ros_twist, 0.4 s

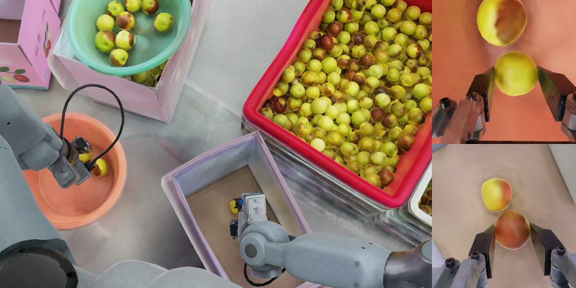R 261 22 42, 19 18 -97, 50 -86 -6, 36. L 241 455 39, 18 -2 -98, -85 50 -16, 41. Camera 105 27 1444, 21 10 -97, 42 -91 0

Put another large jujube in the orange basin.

right_twist: {linear: {x: 0.000, y: 0.000, z: -0.005}, angular: {x: 0.00, y: 0.01, z: -0.01}}
right_gripper: {position: 0.049}
left_twist: {linear: {x: -0.002, y: 0.000, z: -0.006}, angular: {x: 0.01, y: 0.00, z: 0.00}}
left_gripper: {position: 0.054}
